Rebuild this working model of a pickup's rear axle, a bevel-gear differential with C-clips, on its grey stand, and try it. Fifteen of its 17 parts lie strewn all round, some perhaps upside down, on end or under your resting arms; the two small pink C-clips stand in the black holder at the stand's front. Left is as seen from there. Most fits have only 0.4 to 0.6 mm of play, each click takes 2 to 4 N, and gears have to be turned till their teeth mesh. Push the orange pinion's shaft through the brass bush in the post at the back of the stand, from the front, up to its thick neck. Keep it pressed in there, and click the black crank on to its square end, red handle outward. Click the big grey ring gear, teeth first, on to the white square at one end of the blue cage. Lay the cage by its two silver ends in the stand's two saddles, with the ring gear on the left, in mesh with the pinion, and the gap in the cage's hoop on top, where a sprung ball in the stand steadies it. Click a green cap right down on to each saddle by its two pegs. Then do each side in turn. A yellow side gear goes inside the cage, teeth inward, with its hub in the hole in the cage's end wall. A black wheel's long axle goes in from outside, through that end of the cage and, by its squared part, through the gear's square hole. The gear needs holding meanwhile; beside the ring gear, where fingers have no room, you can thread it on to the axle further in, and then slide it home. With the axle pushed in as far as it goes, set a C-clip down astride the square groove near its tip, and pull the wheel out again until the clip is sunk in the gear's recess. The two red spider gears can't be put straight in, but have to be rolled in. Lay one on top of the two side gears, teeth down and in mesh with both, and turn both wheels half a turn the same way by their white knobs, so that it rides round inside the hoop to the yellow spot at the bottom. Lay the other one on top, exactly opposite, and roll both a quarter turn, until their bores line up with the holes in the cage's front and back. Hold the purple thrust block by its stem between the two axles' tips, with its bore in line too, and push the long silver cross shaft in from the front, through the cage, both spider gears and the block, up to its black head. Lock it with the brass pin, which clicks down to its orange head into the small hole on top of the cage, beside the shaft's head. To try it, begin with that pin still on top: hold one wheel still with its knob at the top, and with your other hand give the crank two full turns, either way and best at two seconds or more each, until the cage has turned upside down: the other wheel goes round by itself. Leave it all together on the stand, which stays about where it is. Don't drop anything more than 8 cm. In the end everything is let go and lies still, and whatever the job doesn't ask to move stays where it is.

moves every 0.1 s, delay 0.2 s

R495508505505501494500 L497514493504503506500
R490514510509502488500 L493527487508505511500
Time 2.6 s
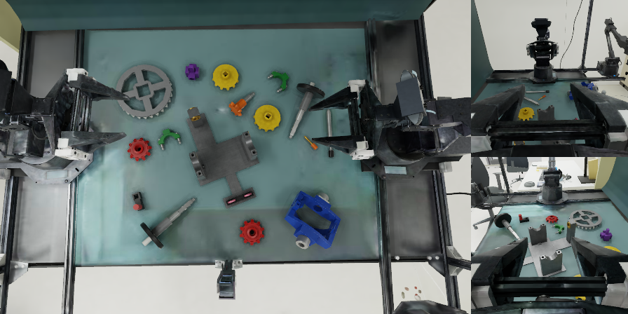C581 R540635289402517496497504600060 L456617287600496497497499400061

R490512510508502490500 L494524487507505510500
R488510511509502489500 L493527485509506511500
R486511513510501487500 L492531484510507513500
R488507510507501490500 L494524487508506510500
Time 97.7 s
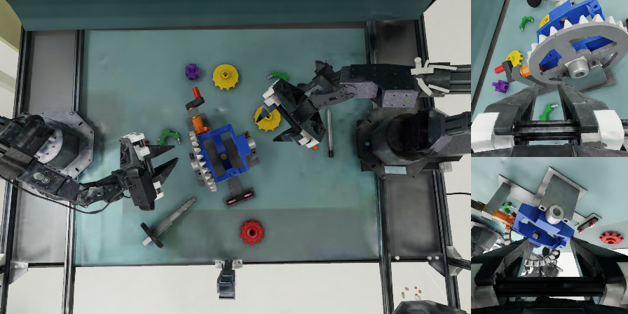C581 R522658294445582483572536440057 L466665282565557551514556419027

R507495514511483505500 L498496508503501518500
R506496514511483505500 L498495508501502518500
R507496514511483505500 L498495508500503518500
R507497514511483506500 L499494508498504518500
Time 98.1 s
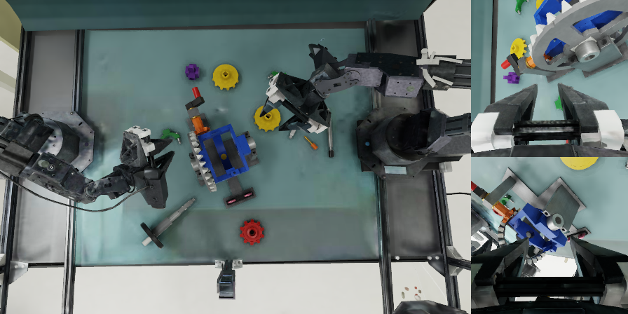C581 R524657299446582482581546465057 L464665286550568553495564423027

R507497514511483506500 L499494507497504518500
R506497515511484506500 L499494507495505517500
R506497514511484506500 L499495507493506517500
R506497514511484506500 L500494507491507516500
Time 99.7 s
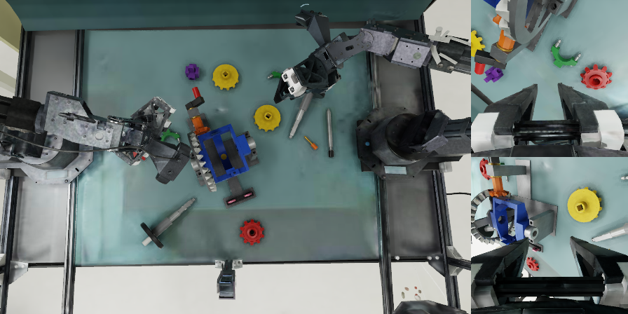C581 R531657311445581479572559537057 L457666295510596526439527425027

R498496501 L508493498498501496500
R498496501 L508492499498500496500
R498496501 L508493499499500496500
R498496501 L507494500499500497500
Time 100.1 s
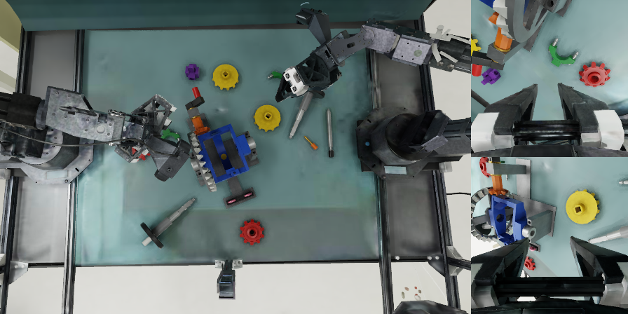C581 R532657312445581479571559538057 L457665295510596524438525425027

R498497501 L504497499
R498497502 L502498500
R499497501
hold
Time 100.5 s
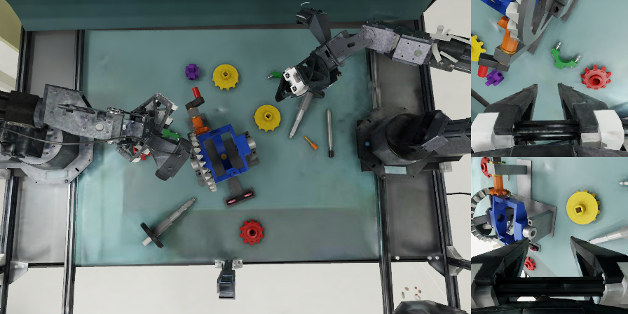C581 R531657312444580479571559538057 L459664295512596524439526425027

R499498501
hold
R502500505505494503500 L498499503495505503500
R505500510509487505500 L496500506490511506500
R507500514511484506500 L494500510486512506500
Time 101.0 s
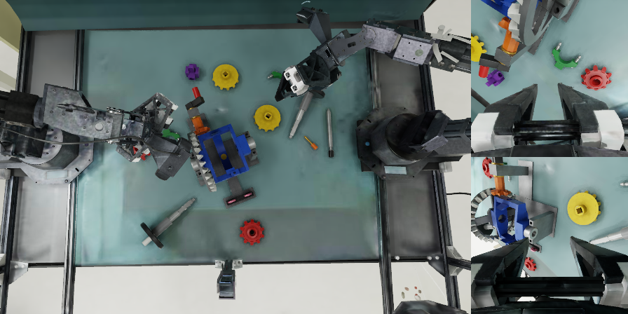C581 R531656313443580480567559545057 L459664295511597520434522428027

R508501513510484505500 L493500510484512505500
R508502512510484505500 L494500507483513502500
R508503511510484505500 L494500507483513500500
R508504511510484505500 L494501506483512498500
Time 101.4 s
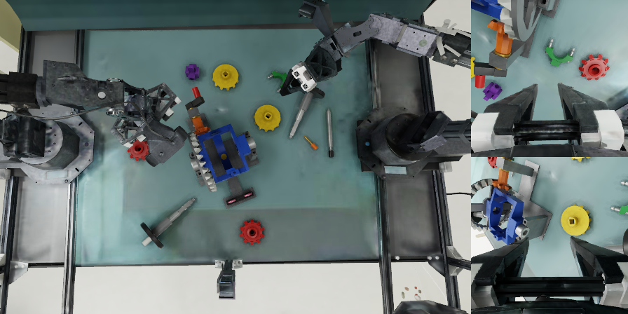C581 R534655317441578480552556564057 L457664299508600503423508437027

R508505511510484505500 L494500506483512496500
R508505511510484506500 L494502505482512494500
R508505511510485506500 L492505505482511493500
R508505510509485506500 L491509505482510492500
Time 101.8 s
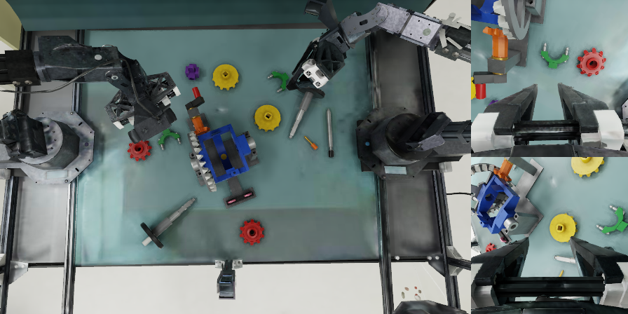C581 R536655322438576480531547582057 L456663302512598482412502452027

R508505510509485505500 L491513503481509492500
R508506510510485506491 L491517503481507492500
R508505510510485506491 L492520503480506491500
R508505510509485507486 L492526501479504491500
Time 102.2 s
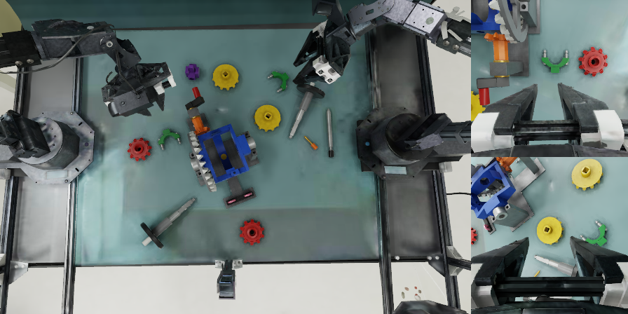C581 R539655327436574479509534593054 L455665306521590462407506464027

R508505510509486507490 L491531501478503491500
R507506511509486507489 L492535500477501493500
R507507510510486507493 L493538499477499494500
R506509509508487507494 L494540497478498499500
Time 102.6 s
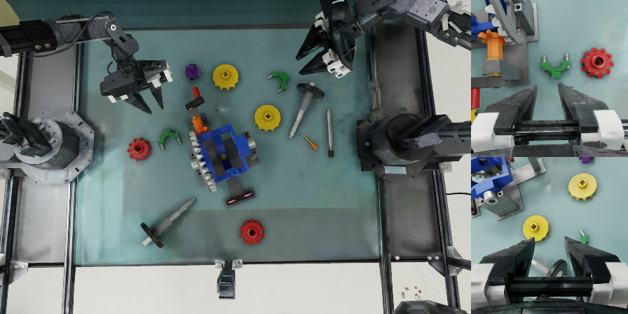C581 R542656332433571479488518598038 L453675309529577443406512468027

R505510508506489506500 L494542494480498504500
R505511507504490505500 L495540493482499506500
R506515507504489506500 L497524494488499504500
R506519509505488507500 L498509494493500502500
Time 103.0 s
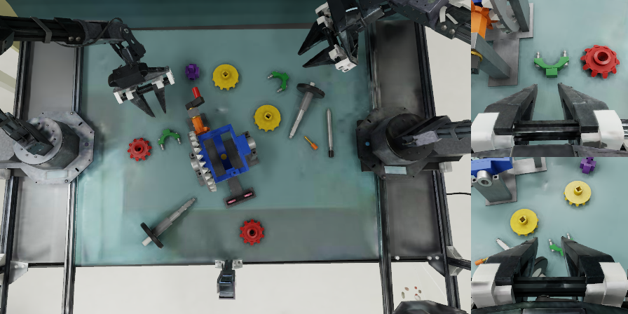C581 R544658336431569477471503596033 L452689310529563428406504465027

R507528510503487508500 L498501494496500501500
R507535510500487508500 L498500494497500501500
R507535507498489506500 L498500494497500500500
R505536506495492504500 L498500494497500500500
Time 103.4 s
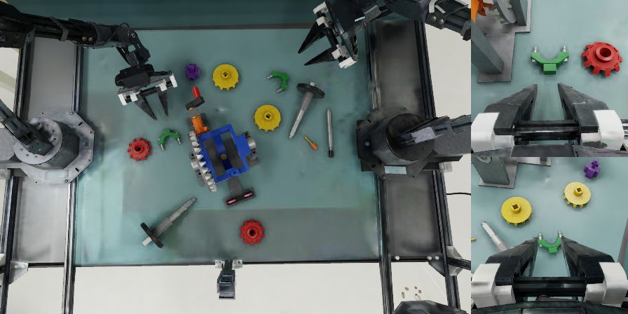C581 R547668341430564470453490588033 L452691310529561426406502465027

R503536504492494503500 L498500494497500501500
R502534502491495502500 L497500495
R502526501492497501500 L498500496
R501521503494499500500 L498501497
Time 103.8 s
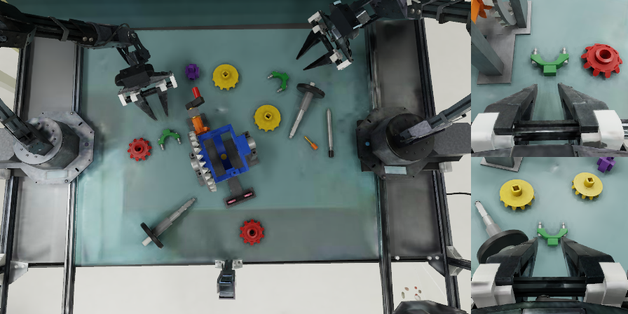C581 R548679343430561462447492584033 L452691309529560425406502465027

R500517504495499500500 L499501498
R500514504495500500500
R500512503495500500500
R500509502496500500500
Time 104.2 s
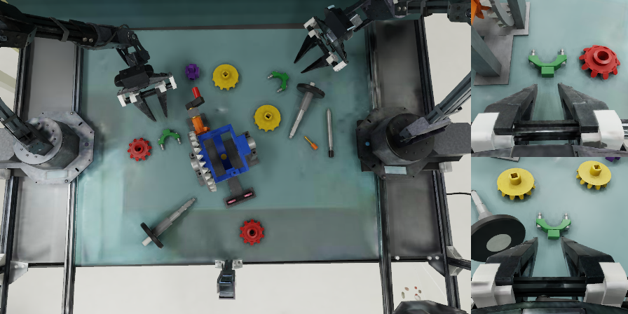C581 R548687346431559458446496584033 L451691309529559425406501465027

R500507501496500500500
R500506501496500500500
R500506501497500500500
R500507500497500500500
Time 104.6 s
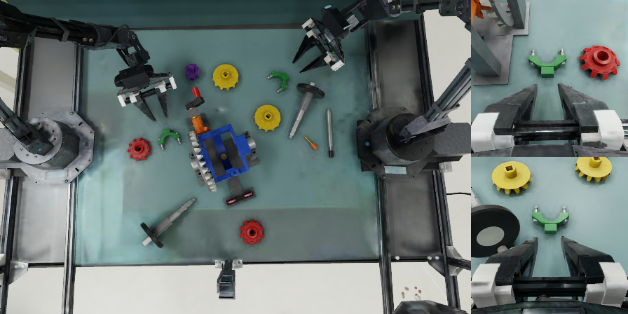C581 R548689347431559457446498584033 L451691309529559425406501465027

R500504498497500500500
R500502498
R500500497
R500500497
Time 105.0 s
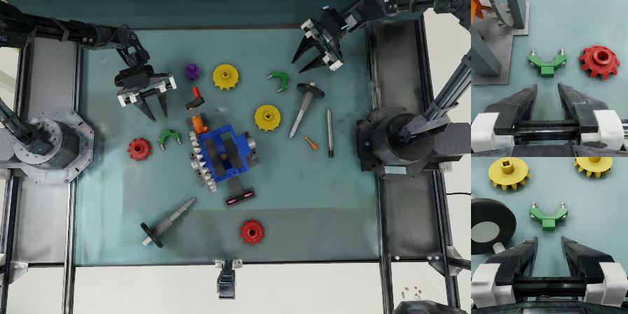C581 R548691348431558457446499584033 L451691309529559425406501465027

R500499496
R500499497
R501499497
R501500497
R500500498
R501501498
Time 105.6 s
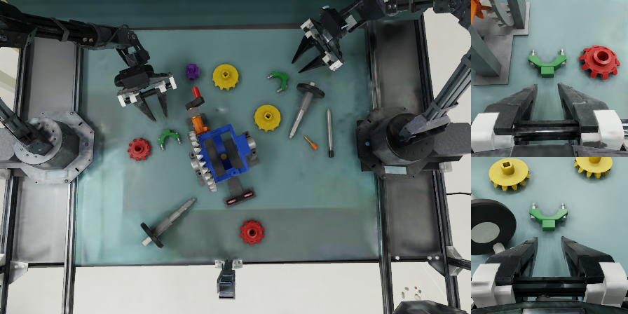C581 R548691348431558456446500584033 L451691309529559425407501465027

R501501498
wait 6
R498502498 L501501499
R495503498 L502503496
R495504497 L502504495
R494504496 L502505493
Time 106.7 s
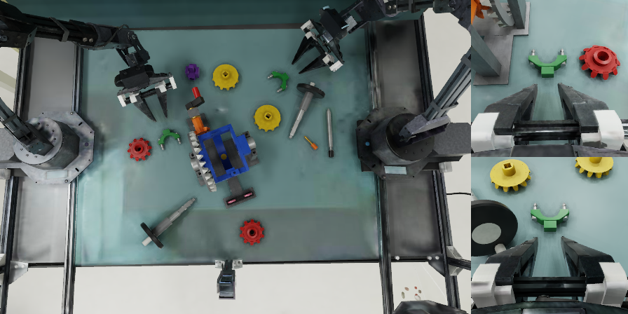C581 R548691347431557456447501585033 L451692309529559425407501464027

R493505495 L502506493
R493504495 L502504493
R493505495 L502504493
R493505495 L502505493
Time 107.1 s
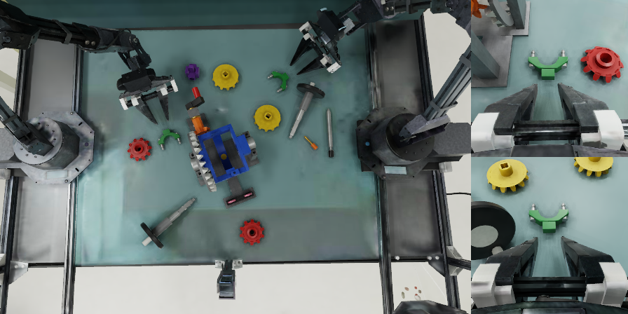C581 R547693347431557456447501585033 L452693306529559425407500464027

R494505495 L502505494
R493505495 L502505493
R493505494501499499500 L502505493
R493504495 L502504493
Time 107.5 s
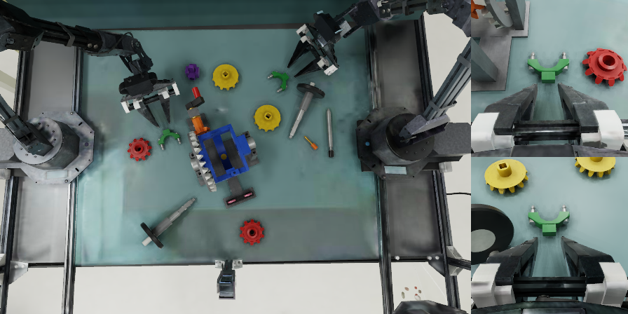C581 R545694346431557456448501585033 L453695305529559425407500464027

R493504495 L502505493
R493505495 L502505492501500499500
R494505495 L501505493
R494505495 L501505493
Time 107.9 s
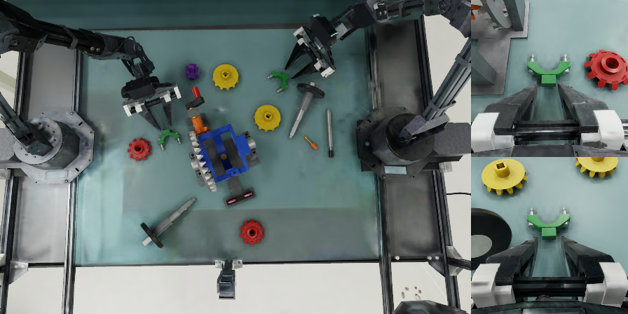C581 R543695345431558457448502585033 L454696303529560425407501464027

R493505494 L501505493
R493505495 L501505493
R495503496 L500503495
R497502497 L500501497
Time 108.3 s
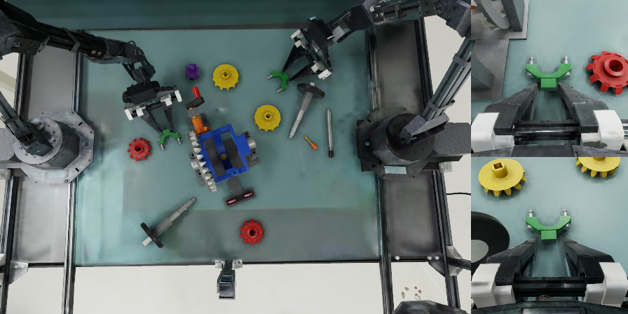C581 R542697344431558457448502585033 L455697301530560426407502463027

R498500498 L499502498
R498500498 L499502498
R499500498 L499502498
L499501498
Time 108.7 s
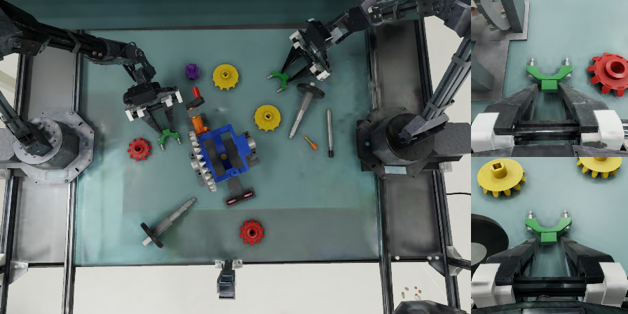C581 R541697343431558457447501585033 L455697301530560426407502463027

L499501498
L499501498
L499501498
R500500501501500500477 L499501498500501501481
R500500500501500500477 L499501498500500501481
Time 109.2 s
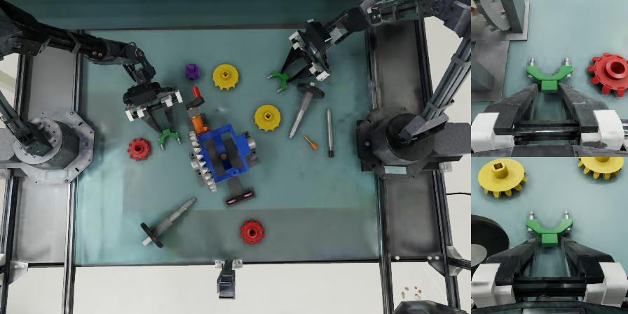C581 R541697343431558456447501585027 L455697301530560426407502464024

R500500500501500500488 L500501499500500501490
R500500500500500500491 L500501500500500500491
R500500500501500500491 L499501500500500500491
R500499500501500500491
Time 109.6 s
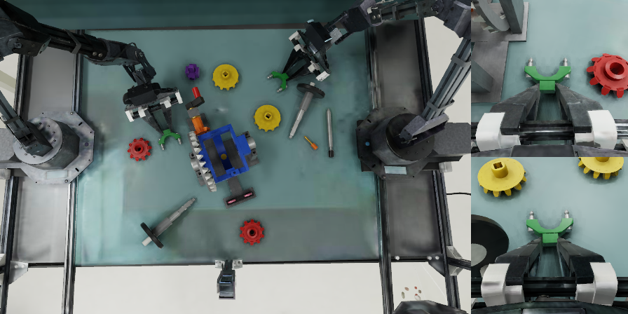C581 R541697343431558457447501585020 L455697301530559425407502464019

hold
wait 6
R500480500501500501490 L500482500
R500459500503500502490 L499462499
R498442499507502503490 L502453497504503498490
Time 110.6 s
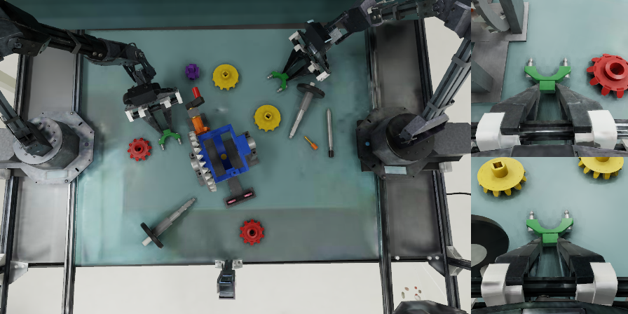C581 R541696343432559457447500585020 L454697300530560425407500463019

R498436497509504504490 L504455495508507496490
R497442494506507502490 L505466492511510495490
R496451492502508499490 L507474493512510493490
R496460492499508498490 L508479495512509493490
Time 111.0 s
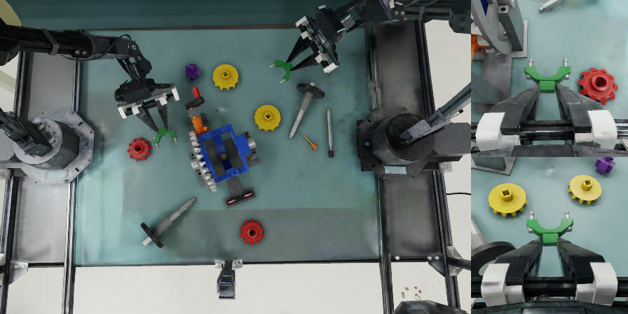C581 R540673342428561467452490587020 L454683298525565428404505472019

R495464491496511496490 L510478495514509492490
R495465490493514495490 L511476494516511491490
R493471489490515494490 L512475492518513490490
R493477490488514494490 L512475492518513490490
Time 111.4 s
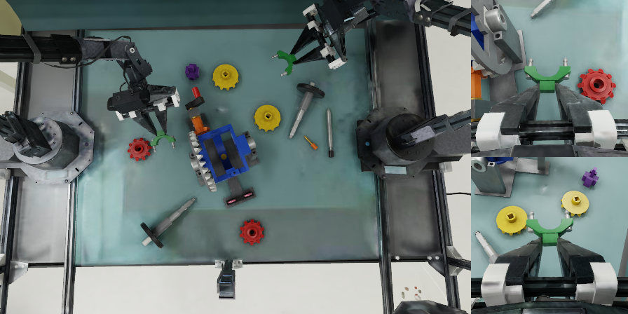C581 R539662339427563473462496593020 L456678295521573435402514484019

R494485491487514493490 L512475491518513490490
R493487492486515492490 L512475492518512490490
R492491492486515492490 L513476492518513489490
R492492493487514493490 L513477492517513489490
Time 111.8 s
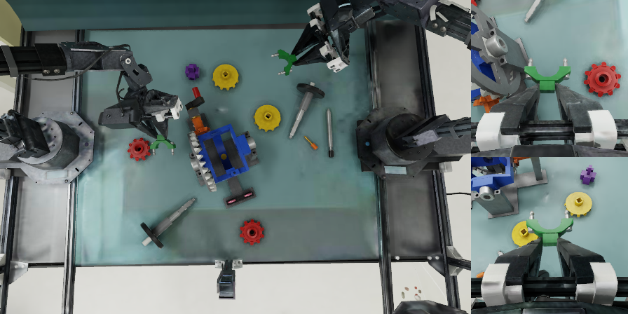C581 R537656333429566475483518597020 L458671290518585450404526508019

R492494494487514493490 L513478491517512490490
R492495495486514493490 L513478491517512490490
R491496495486514493490 L513478490518513489490
R491495495487514493490 L513478491518512489490
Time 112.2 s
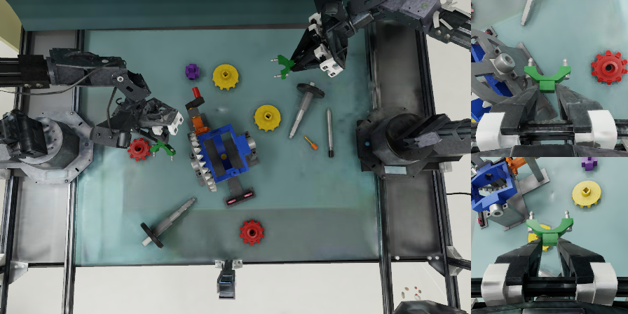C581 R536655329432569475500534594020 L460667286519591463409530528019

R491495495487514493490 L514480491517512489490
R491495495487515493490 L514480491517513489490
R490495496488515493490 L514481491517513489490
R490495496488515494490 L514481490517512488490
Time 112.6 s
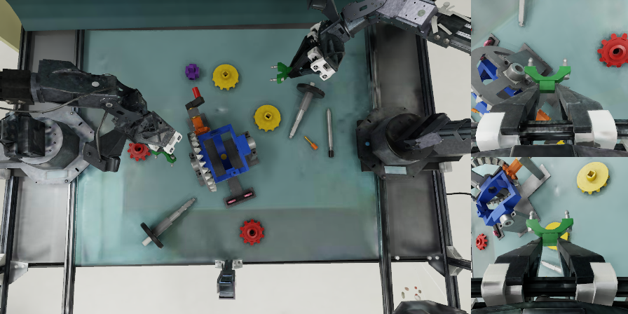C581 R535655325435571474521550584020 L462663282522595479418530549019

R490495495488515494490 L515482490517512488490
R490495495488515494490 L515482490516513488490
R492495498493510496490 L512485494510508491490
R492495500495509497490 L512486495509507492490
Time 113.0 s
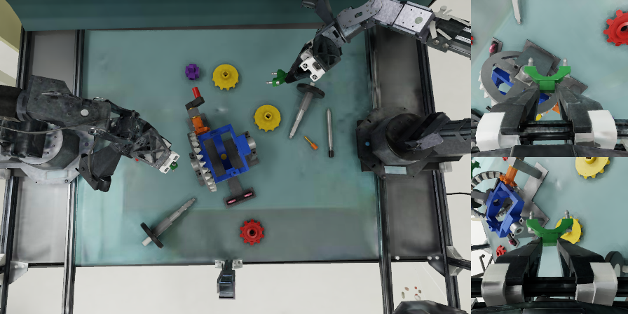C581 R533655321438574473543561567020 L464660278530595495433525570019

R492495501494510497490 L512485495510506492490
R491494500494510497490 L512486493510508492490
R492494501497506499490 L510487494506505493490
R492494502497506499490 L510487496506504493490
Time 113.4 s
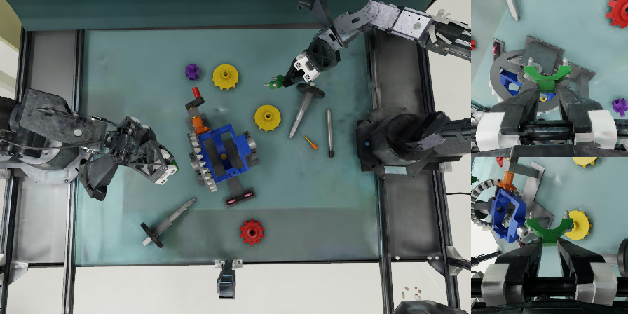C581 R532655319439575474553563557020 L466659276534594502440520578019

R492495501495508498490 L511487496507505492490
R491495500494509497490 L511488493508507492490
R492494501496508498490 L509489494507506493490
R493494503498505499490 L507490497504503495490
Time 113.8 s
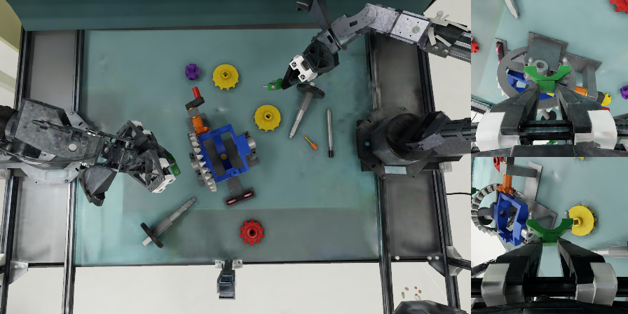C581 R531655317440576473561564547020 L467658274541591508448516584019

R493494505 L505493499501501497490
R493494506 L505493500
R494495505 L505493501500499497490
R494496505 L505493501500499497490
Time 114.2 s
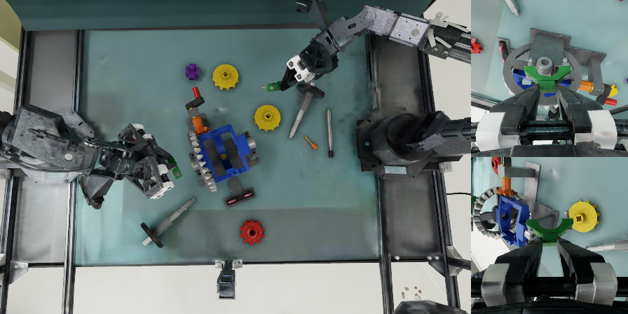C581 R531655317441576474563564544020 L468657273542590510450514586019

R494496505 L505493500
R495497504 L504494500
R497499503 L504493500
R498500502 L503495500
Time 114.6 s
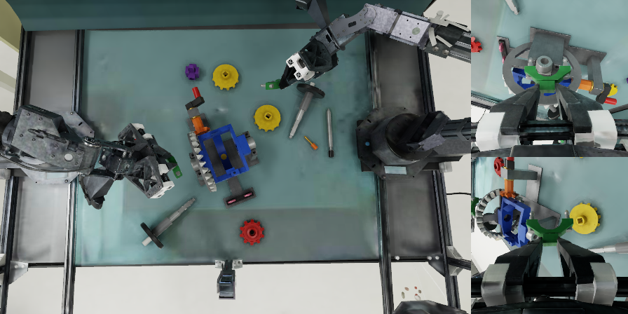C581 R530654318440576475562564545020 L468657273543590510450514585019

L502497500
hold
hold
R498500496496506498490 L503498496506505497490
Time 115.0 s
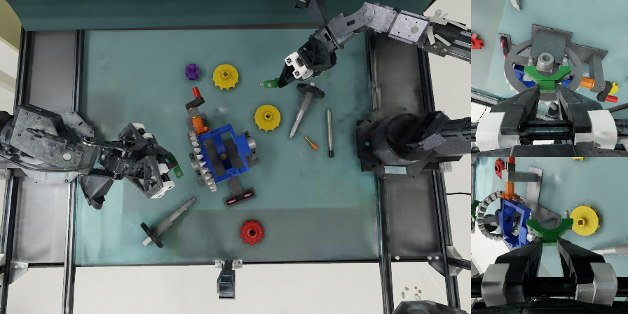C581 R530654318440576475562564544019 L469656273544589510450515585019

R497501492491512495490 L505497492512509495490
R496500489489514493490 L507500489514512494490
R496500487489514492490 L508503491515513494490
R496499489490513494490 L514516503511508497490
